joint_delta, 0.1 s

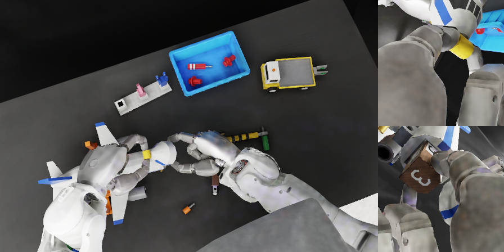R joints 9 -17 53 86 -113 -11 9, 375 63 88, 12 93 -34, -99 14 3, 27, tips -42 -82 195, -40 -118 196, -19 -80 96, 0 -82 92, 20 -87 81. L joints 7 -45 75 114 -114 27 1, 384 116 184, -4 -64 -77, 100 -6 0, 14, tips -39 89 192, -39 113 195, -17 78 100, 1 80 93, 21 83 84. Camera 256 60 998, 19 -7 -98, -35 -94 0

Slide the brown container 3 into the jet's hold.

R503506497496497498499473t500500500i500500500l500500500 L500500500500500500500495t500499500i500500500m500500500
